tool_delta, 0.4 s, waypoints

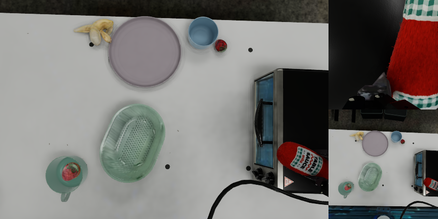R 438 799 -81, -28 95 13, -42 0 -91, 65. Camera 1013, 3 100 9, 100 -3 0

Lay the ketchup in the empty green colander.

R498500492500500500460
